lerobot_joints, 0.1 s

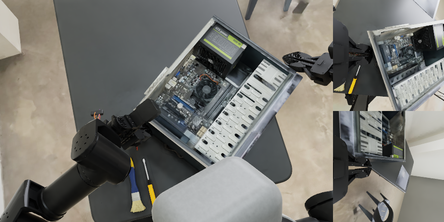R joints 13 -53 -14 -95 -28 24 45, 467 -431 148, 64 45 -63, 59 -81 2, 0. L joints -30 37 -50 -134 3 89 -47, 347 62 126, 12 -40 -91, -95 -32 2, 0. Camera 150 50 1141, 23 -6 -97, -24 -97 0
{"right_j1.pos": 12.9, "right_j2.pos": -52.7, "right_j3.pos": -13.6, "right_j4.pos": -95.5, "right_j5.pos": -27.7, "right_j6.pos": 23.9, "right_j7.pos": 45.2, "right_grip.pos": 0, "left_j1.pos": -29.9, "left_j2.pos": 37.4, "left_j3.pos": -49.6, "left_j4.pos": -133.7, "left_j5.pos": 2.6, "left_j6.pos": 89.3, "left_j7.pos": -46.6, "left_grip.pos": 0}

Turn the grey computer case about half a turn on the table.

{"right_j1.pos": 22.2, "right_j2.pos": -48.1, "right_j3.pos": -21.1, "right_j4.pos": -101.3, "right_j5.pos": -26.4, "right_j6.pos": 23.4, "right_j7.pos": 46.1, "right_grip.pos": 0, "left_j1.pos": -36.4, "left_j2.pos": 36.4, "left_j3.pos": -52.6, "left_j4.pos": -128.2, "left_j5.pos": 5.1, "left_j6.pos": 89.2, "left_j7.pos": -46.8, "left_grip.pos": 0}
